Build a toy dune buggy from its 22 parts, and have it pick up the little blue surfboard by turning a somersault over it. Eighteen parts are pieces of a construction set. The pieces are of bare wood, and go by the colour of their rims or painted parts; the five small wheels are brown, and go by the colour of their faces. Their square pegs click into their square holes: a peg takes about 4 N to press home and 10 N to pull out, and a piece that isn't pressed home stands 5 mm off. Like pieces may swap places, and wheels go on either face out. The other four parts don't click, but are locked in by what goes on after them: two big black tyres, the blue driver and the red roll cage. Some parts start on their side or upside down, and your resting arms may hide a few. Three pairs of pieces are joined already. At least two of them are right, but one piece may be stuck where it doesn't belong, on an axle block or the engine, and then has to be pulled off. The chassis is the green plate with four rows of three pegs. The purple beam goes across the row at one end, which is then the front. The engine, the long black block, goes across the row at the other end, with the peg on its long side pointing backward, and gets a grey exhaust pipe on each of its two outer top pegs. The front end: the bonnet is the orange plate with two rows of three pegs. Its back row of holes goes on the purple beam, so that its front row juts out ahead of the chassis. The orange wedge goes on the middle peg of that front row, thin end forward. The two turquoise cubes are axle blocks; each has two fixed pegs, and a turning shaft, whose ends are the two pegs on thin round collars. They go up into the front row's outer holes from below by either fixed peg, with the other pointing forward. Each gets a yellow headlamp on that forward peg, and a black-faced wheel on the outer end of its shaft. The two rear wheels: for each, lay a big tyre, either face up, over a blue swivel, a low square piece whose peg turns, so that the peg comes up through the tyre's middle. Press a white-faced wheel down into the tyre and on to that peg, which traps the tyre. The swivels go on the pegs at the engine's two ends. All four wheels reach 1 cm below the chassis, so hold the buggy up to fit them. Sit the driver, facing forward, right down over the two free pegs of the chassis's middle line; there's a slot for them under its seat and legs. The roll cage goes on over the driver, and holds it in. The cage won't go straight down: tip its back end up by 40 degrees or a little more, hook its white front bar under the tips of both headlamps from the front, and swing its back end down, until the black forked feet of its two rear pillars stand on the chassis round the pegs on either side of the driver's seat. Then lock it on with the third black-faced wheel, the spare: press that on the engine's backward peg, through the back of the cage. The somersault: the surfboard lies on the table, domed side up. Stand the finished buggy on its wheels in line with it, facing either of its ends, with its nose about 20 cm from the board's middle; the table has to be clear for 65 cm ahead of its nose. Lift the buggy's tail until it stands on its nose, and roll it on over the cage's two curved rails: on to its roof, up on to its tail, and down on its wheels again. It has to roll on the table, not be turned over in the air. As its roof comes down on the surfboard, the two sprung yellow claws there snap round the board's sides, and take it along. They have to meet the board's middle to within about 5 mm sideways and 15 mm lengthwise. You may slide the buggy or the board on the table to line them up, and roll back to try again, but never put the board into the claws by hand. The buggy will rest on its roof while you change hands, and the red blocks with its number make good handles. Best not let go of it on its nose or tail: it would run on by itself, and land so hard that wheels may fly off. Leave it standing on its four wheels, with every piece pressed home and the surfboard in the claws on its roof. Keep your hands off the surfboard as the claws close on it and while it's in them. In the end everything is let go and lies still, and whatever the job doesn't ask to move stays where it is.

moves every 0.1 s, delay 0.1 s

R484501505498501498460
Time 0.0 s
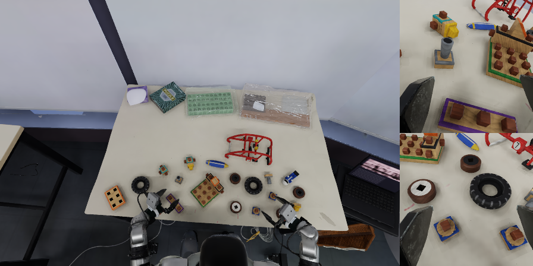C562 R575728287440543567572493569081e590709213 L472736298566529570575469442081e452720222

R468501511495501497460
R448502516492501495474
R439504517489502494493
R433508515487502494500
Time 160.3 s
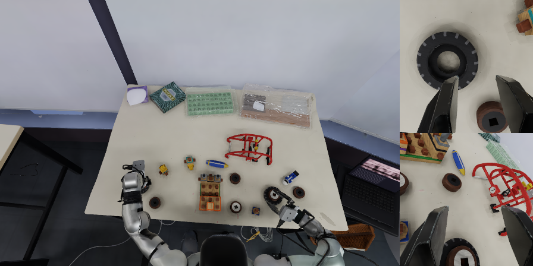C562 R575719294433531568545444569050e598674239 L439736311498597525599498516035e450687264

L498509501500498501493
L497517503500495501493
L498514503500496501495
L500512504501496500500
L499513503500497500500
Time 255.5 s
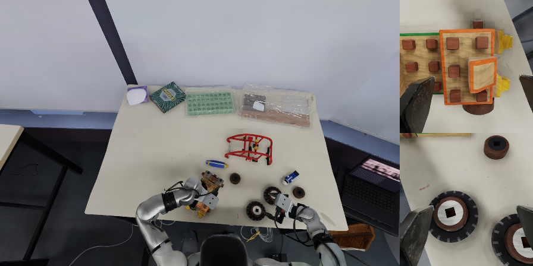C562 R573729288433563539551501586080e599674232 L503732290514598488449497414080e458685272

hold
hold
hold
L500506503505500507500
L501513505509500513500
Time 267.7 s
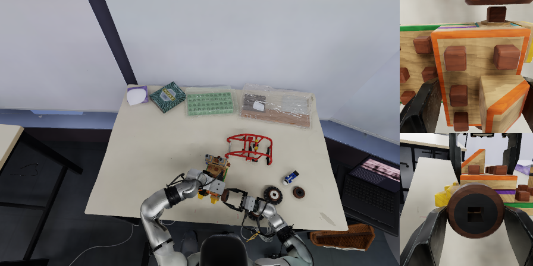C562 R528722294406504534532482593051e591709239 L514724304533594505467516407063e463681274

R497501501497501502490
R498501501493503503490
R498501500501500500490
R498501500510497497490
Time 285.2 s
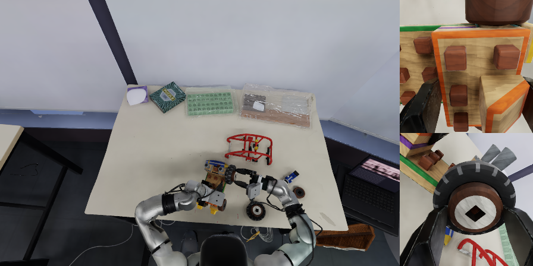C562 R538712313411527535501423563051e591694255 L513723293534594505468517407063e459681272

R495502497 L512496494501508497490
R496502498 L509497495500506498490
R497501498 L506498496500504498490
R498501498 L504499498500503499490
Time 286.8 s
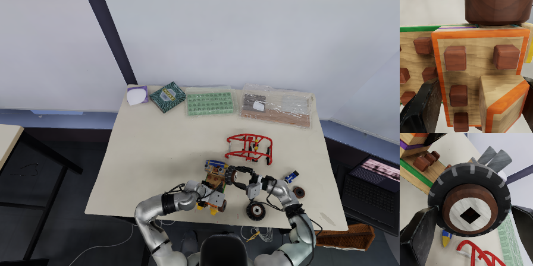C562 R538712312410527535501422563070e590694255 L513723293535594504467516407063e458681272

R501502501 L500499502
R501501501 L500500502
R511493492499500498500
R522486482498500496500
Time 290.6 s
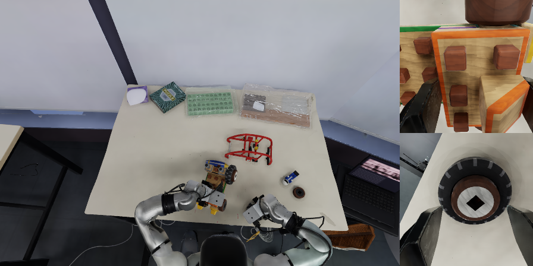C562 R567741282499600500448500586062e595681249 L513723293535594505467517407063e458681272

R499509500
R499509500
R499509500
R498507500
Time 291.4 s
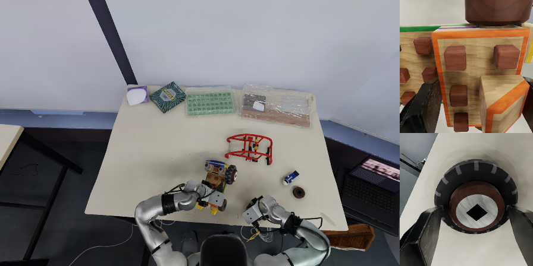C562 R567745282499600500448499586062e595683249 L513723293535594505467517407063e458681272

R499501500500500500476
R499500500500500500476
R499500500500500500487
R499500500500500500488
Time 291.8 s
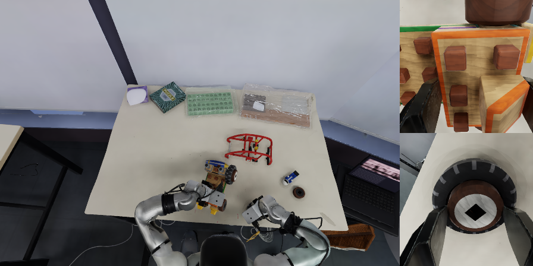C562 R567745282499600500449499586051e595683249 L513723293535594505467517407063e458681272

R499500500500500500488
R499500500500500500488
L499499501503507503490
L497498502505513505490
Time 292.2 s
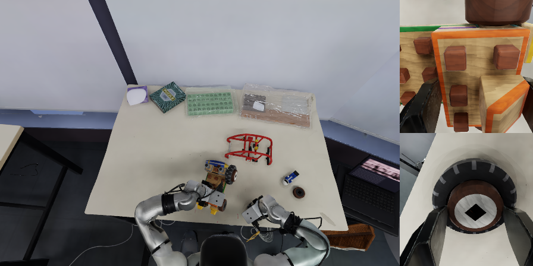C562 R567745282499600500449500586051e595683249 L513723293535594505467517407063e458680272

L495498504508519508490
L494498505510522510490
R500484500500501501490 L493498505511524511490
R500469500500503503490 L493498505511525511490
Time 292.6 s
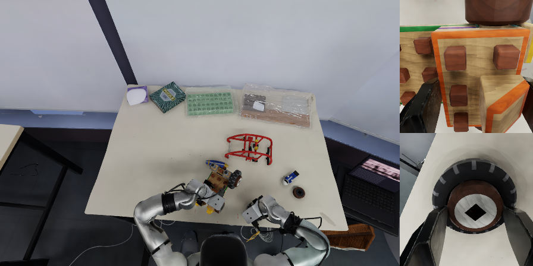C562 R567745282500600500449500586051e595683249 L512722294528596507445522420063e459678271

R502462503499513511490 L492498506510524511490
R503466506499521518490 L493498506510524511490
R508472513499526523490 L493497506510524511490
R512475519499528524490 L492497506511524511490
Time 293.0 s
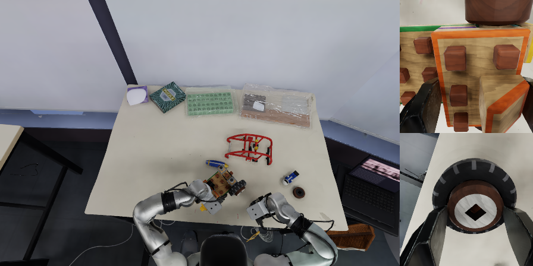C562 R569734283485599501468494594051e597677244 L510720295519597513418523447063e459675271

R515476523500528525490 L493497506511524511490
R517476525501529525490 L492497506510524511490
R518475525501529524490 L493497506510524511490e502489498
R518474526501529524490 L493497506510524511490e501488498
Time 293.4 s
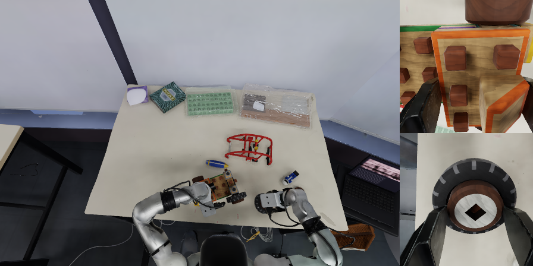C562 R575728290460591509503491600051e597675241 L508719297512597522404516478063e459673271

R520473525501529524490 L493499506510523510490
R520473525501529524490 L495500505509523509490
R517476522502525521490 L494498506509523510490
R515479520502522518490 L495497506510524510490
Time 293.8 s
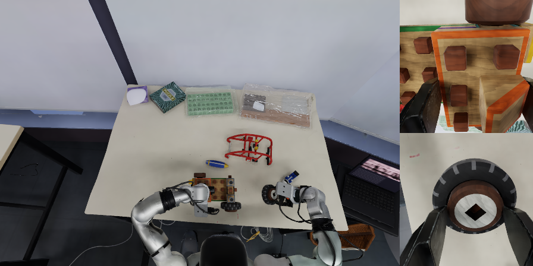C562 R581721297444579525536496593051e598676241 L506717299508595531401505510063e459670270

R512483515501516514490 L495497506510524510490
R509485512501513511490 L495497506510524509490
R490489501501503510490 L495497506509524509490
R471490493502495512490 L495496506510523509490
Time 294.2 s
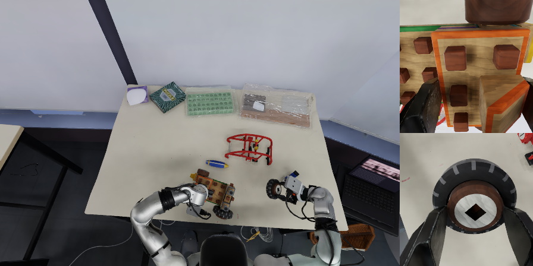C562 R583719300438571533549503587051e598677242 L504716300508591541409490539063e459669269

R450493484502488515490 L496495506510523509490
R439492481502484517490 L496495506510524510490
R434492478502483518490 L496496505510525510490
R433492478502483518490 L495496506510524510490
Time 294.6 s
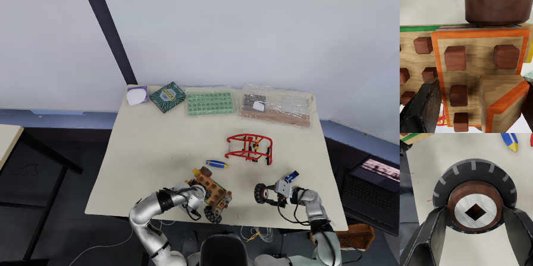C562 R564719294422560521533510594051e598679241 L503715302511587549426474563063e458669269

R432493477502483519490 L495496506511524510490
R432493477501482519490e497526511 L496496506510524510490
R443495480501485516490e496528512 L495495506511524510490
R455495485502488512490 L495494507511524510490
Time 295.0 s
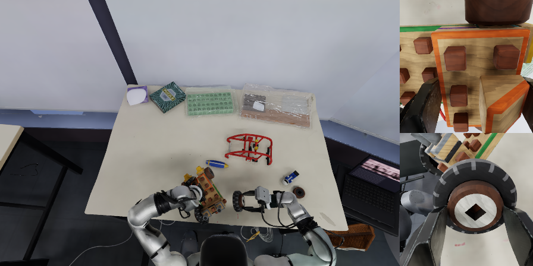C562 R540720285408540502509516598051e597685244 L501714303518582554452459578063e456671268

R470495493503492507490 L496494507511520508490
R476498495501494505490 L498493508510517506490
R484500498501498502490 L499494507509512504490
R489501498 L500495506507510503490e494490490
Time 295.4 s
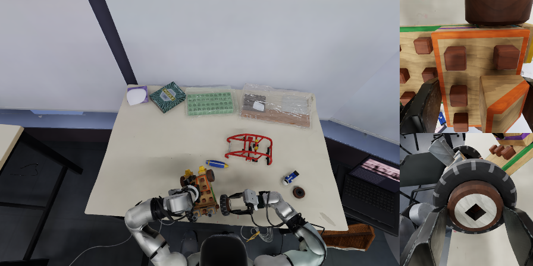C562 R530719284406534495500514599051e595691247 L499713304522579558474448581063e453673266

R494499500 L502498504504506501490e496490492
R497498500 L502502502501503500490
R499497501 L503506500
R499496501 L502503501
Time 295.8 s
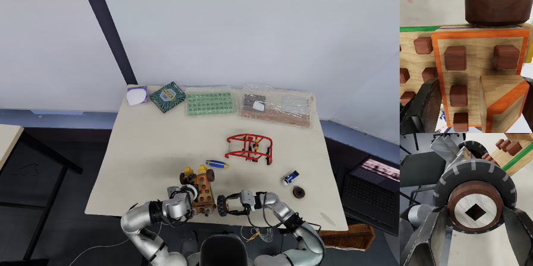C562 R529720283406534496501514599051e595692247 L499712305524577559479445581063e452671264

R500496501 L503501502
R500496501 L503501502
R500497500 L502501502
R500497500
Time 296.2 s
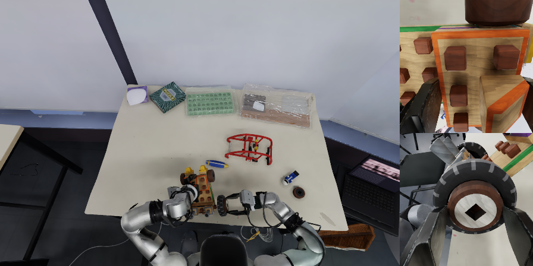C562 R529720283406534496501514599051e595691247 L499712305525577558479445581063e452671264

R500497500
R500497501
hold
hold
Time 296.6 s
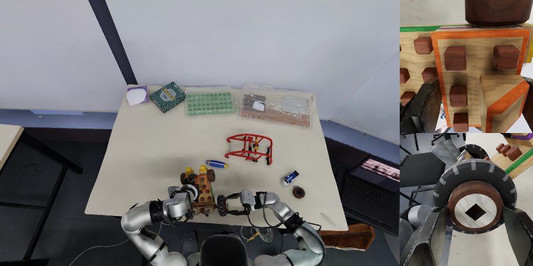C562 R529719283406534496500513599051e595691247 L500712305525577558479445581063e452671264

hold
hold
R498500498499501501490
R495500497499503501490
R495500497499503501490
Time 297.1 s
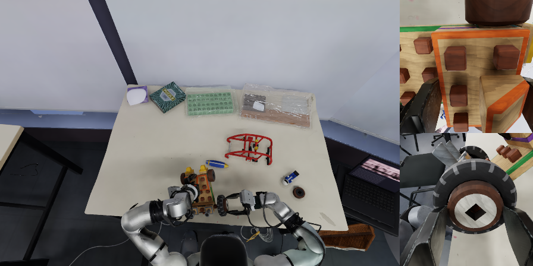C562 R528719283406533496501513599051e595691247 L500712305525577559479445581063e452671264

R497501498
R498502499
R499502499
R500502499
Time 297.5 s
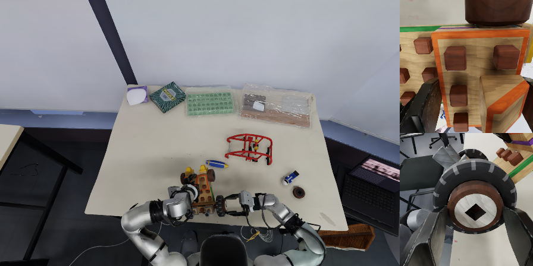C562 R527719283405533498503513599051e595691247 L500712305525577559478445581063e452671264

R500502499
R500502500
hold
hold
hold
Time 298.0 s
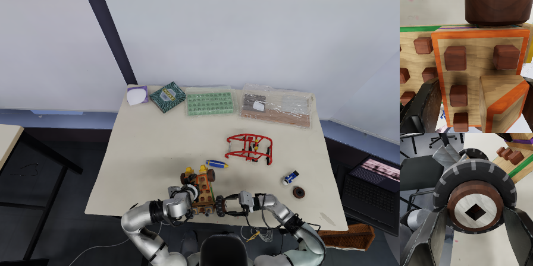C562 R527719283405533498503514599051e595691247 L500712305525577559478445581063e452671264

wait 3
R500501500
R499501500
R498501499
R498501499
R498501499496501500490
R497501498492502500490
R497500499500499500490
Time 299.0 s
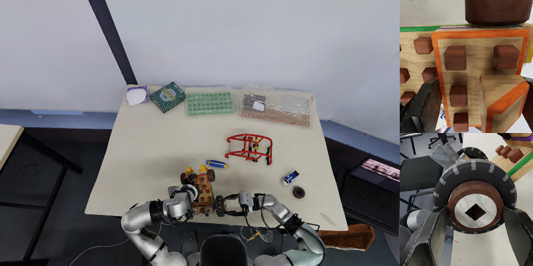C562 R527720283406533499505518598051e595692247 L500712305525577559478445581063e452671264

R497499499511496501490
R496499499507497500490
R497499499496501500490
R497499499495501500490
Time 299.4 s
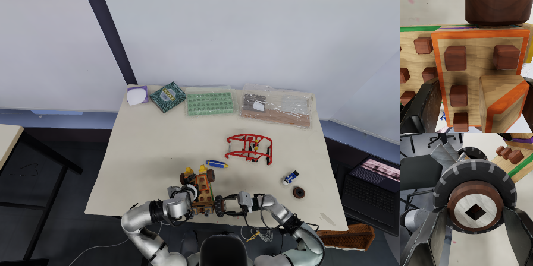C562 R526720283406534499504514599051e595692247 L499713305524577559478445581063e452671264

R496499498499499501490
R496499498503498501490
R497499498503498501490
R498498498 L502499500
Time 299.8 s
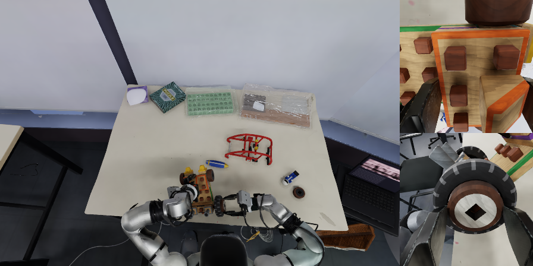C562 R526720283406533499504516599051e595692247 L499713305523578559479445581063e452671264

R498498498 L502499500
R498499498 L502499500
R498499498 L502499500
R498499498
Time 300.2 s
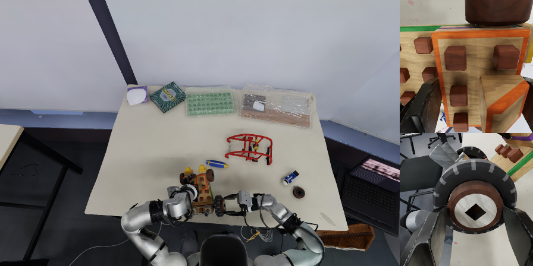C562 R526720283406533499504515599051e595692247 L499713305523577559478445581063e452671264

R498499498
hold
L496501499
L497501499
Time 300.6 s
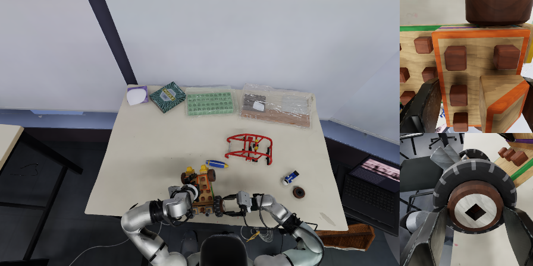C562 R525720283405532498503514599051e595692248 L500712305526577559478445581063e452671264

L498501499
hold
hold
hold
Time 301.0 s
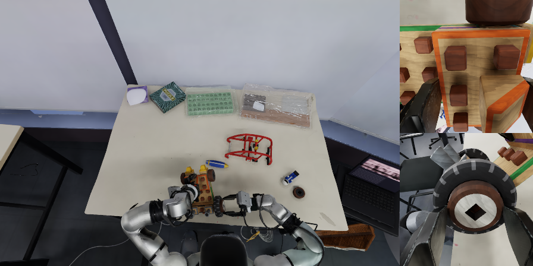C562 R525720283405532498503515599051e595693248 L500712305525577559478445581063e452671264

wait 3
R497501500 L503498501501501499490
R495502499 L506496501501502498490
R495501499 L510495501502503496490
R496500498499499500490 L514493501502504494490
R497500498 L516492501503505494490e501494498
R497500498 L516491501503505494490e501494498
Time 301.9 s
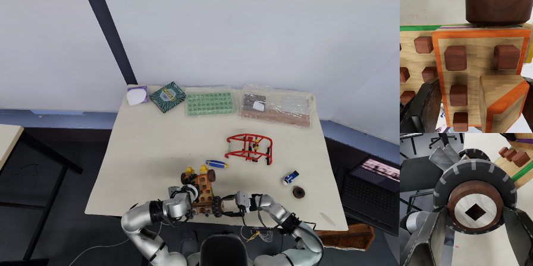C562 R524720282406533498503515599051e594693248 L500712305525577559479445581063e452671264

R497501498 L516493500502504494490
R498501498 L515494500501504493490
R498500498 L511495500501503495490
R499500499 L508496501501502496490
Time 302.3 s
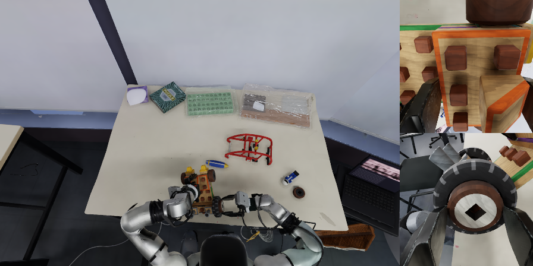C562 R524720282406533498503515599051e594693248 L500712305526576559479445581063e452670264

L506497501500501498490
R500500500500500501490 L503498500
L500500500500500499490
R500500501 L498501500500500500490
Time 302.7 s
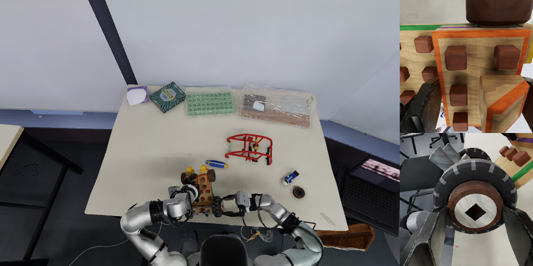C562 R524720282406533498503515599051e594693248 L500712305526577559478445581063e452670264

hold
Le501494499
Le501494499
hold
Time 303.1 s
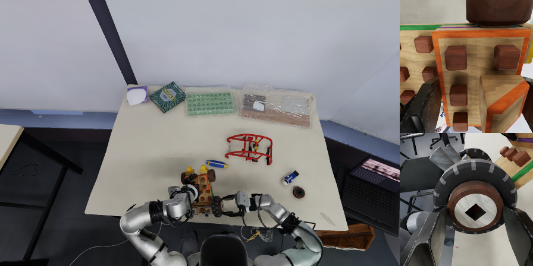C562 R524720282405532498503515599051e594693248 L500711305526576560479444580063e452669263

L499502500
hold
hold
R501501501500501499521
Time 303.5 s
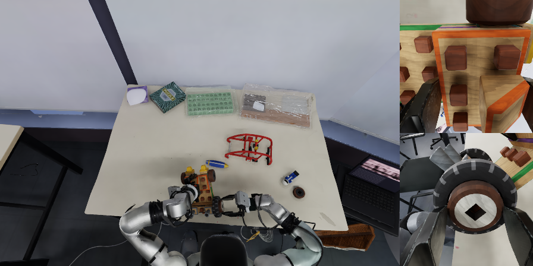C562 R524720282405532497502515599051e594693248 L500712305526576559479445581063e452668263

R501500501500501499521
R501500501500501499515
hold
hold
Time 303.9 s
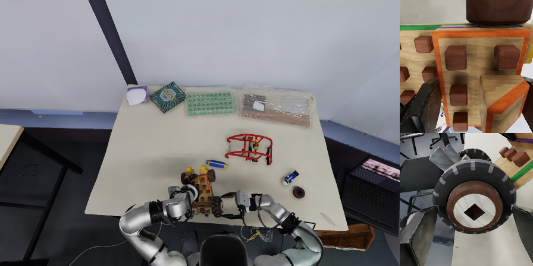C562 R524720282406533498503515599071e594693248 L500712305526576559479445581063e451668263

hold
hold
R509486502500503500500
R519473504500505500500
R529473510498517499500
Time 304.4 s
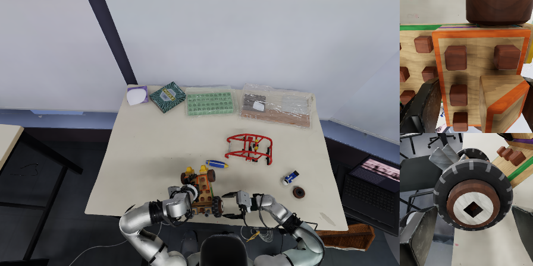C562 R526718283406534500506515599071e595690246 L500712305526577559479445581063e451668263

R532482513496526499500
R536494518496533499500
R536499522498534499500
R538503525498535499500
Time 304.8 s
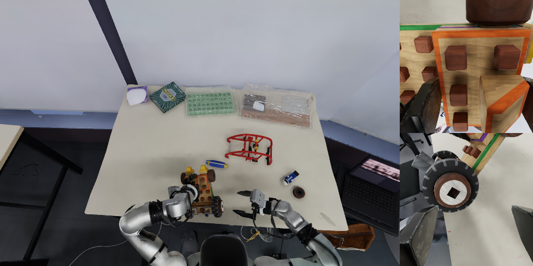C562 R541715288414540532542519589071e598677236 L500712305526576559479445581063e451668263

R540505526498535498500
R542507525497536498500
R544510524496537498500
R546510523496537497500
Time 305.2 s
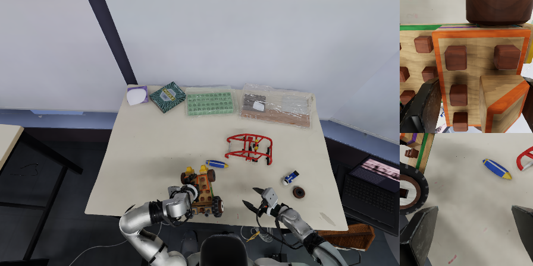C562 R556717296436544564576518563071e598670232 L500712305526576559479445581063e451668263

R547512523496537497500
R549513522495537496500
R549514521495537496500
R549514520494537496500
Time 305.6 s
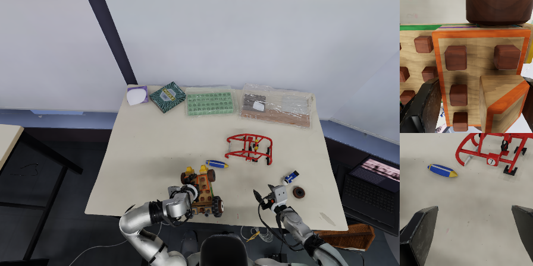C562 R569719303466548581594517529071e597669232 L500712305526576559479445581063e451668263

R549514519494537496500
R551513520495537495500
R552513519495537495500
R552512519495537494500e501541515
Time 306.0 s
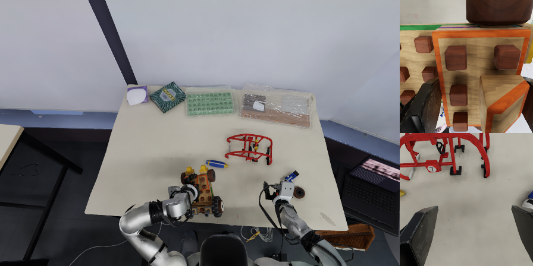C562 R584723309504554584598515486071e599676234 L500712305526576559479445581063e451668263

R553511518494538494500e496544519
R554508519495538494500
R557504519496538491500
R549509514496533492500
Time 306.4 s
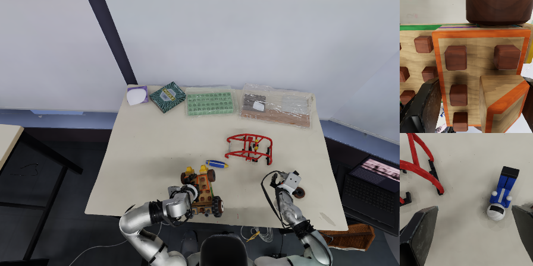C562 R601727318544558569580510441071e596691243 L500712305526576559479445581063e451668263

R541513507494528493500
R531514504495518494500e484520517
R524514503497511495500e486519511
R516508501499506496500
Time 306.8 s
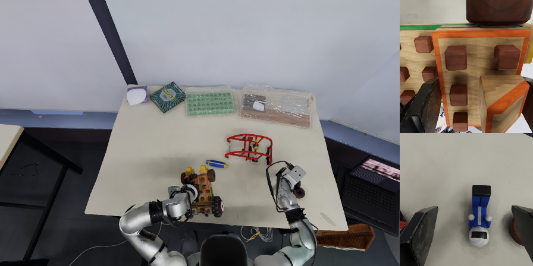C562 R610733320561560552564503423071e591697251 L500712305526576559479445581063e451668263

R512499500500503496500
R505498500
R503498501
R503498501
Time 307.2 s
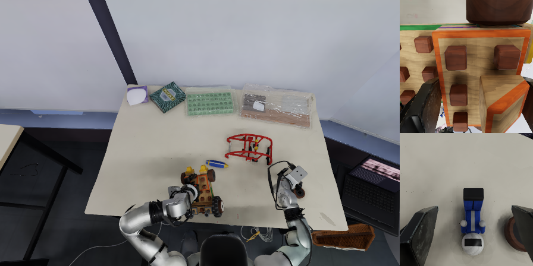C562 R613733320563559550561501421071e590700252 L500712305526576559479445581063e451668263

R503498501
R501498501
hold
hold
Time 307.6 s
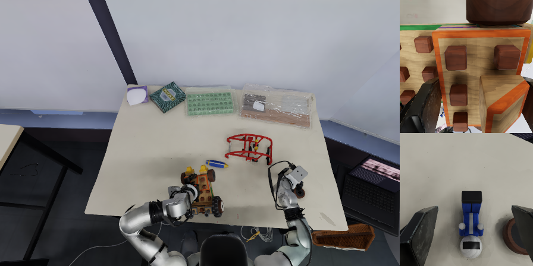C562 R614733320564558550561500421071e590700252 L500712305526576559479445581063e451668263

hold
R502506504501501499479
R506512507502502498479
R507511505501502498488
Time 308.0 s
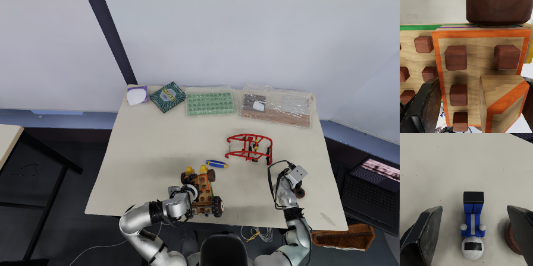C562 R614734321565557551561501421057e589700253 L500712305526576559479445581063e451668263

R509511503501502497500
R507510504
R506512504501501498500
R506507502
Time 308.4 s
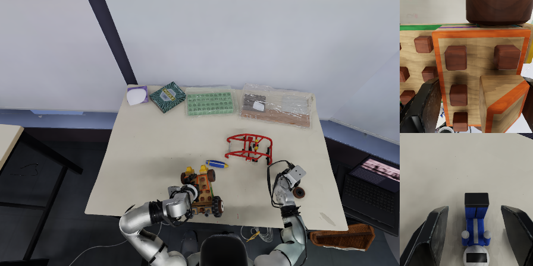C562 R616738323567555551560501420050e587702255 L500712305526576559479445581063e451668263

R505506501
R504506502
R503508502
R504508502
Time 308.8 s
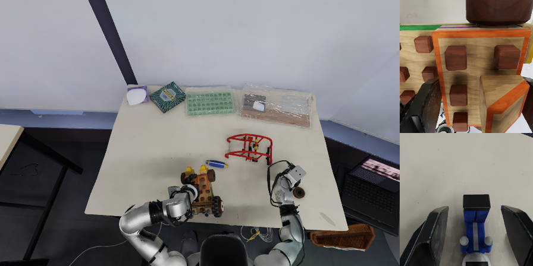C562 R617741324567554550560501420050e585703257 L500712305526576559479445581063e451668263

R505508502
R503506501
R502504500
R501501500
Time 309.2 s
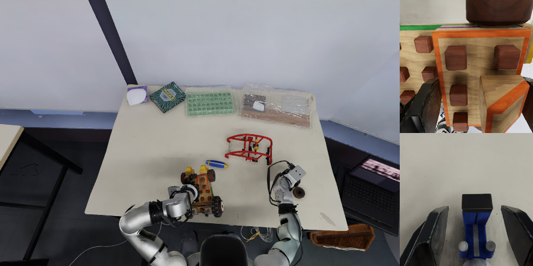C562 R618742324567554550560501420050e584703258 L500712305526576559479445581063e451668263

hold
hold
hold
R500500500500500499460
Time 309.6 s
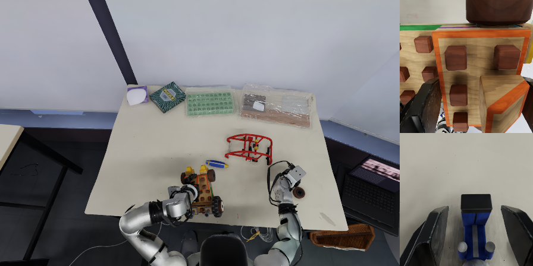C562 R618743324567554550560500420050e584703258 L500712305526576559479445581063e451668263

R500500500500500499460
R500500500500500500474
R500500500500500500487
R500500500500500500487
